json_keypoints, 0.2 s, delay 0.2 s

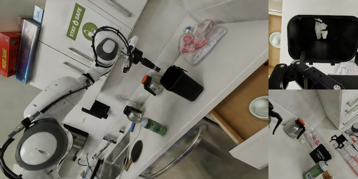R 701 -123 247, 0 -1 -100, 81 59 -1, 88. Camera 200 -488 454, 61 75 -23, 23 -46 -86
{"arm": {"points": [701.3, -122.0, 367.2, 657.4, -154.6, 247.6, 744.5, -91.4, 246.8]}}

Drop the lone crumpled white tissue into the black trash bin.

{"arm": {"points": [701.2, -122.0, 366.7, 657.1, -154.6, 247.2, 744.2, -91.4, 246.3]}}
